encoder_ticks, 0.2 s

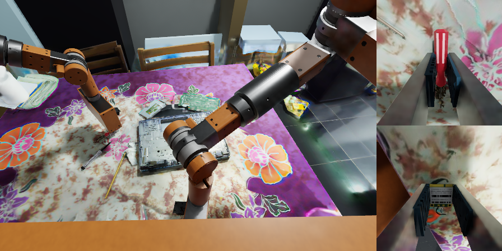R joints 8 108 -13 -105 96 72 43, 166 -22 24, -3 0 -100, 98 -21 -3, 26. L joints -26 64 40 -105 -109 60 -19, 473 280 24, 0 1 -100, -73 -68 0, 11. Torso joints 0. Base. Head 0 52. Camera 57 1 552, 63 -1 -77, -2 -100 0
2144,3273,1900,849,3136,2866,2537,26,1747,2778,2498,848,812,2730,1829,11,0,0,0,2048,2048,2640

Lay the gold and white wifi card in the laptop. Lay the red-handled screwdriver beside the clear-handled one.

2157,3267,1916,847,3152,2876,2531,20,1736,2777,2492,848,801,2740,1834,4,0,0,0,2048,2048,2639
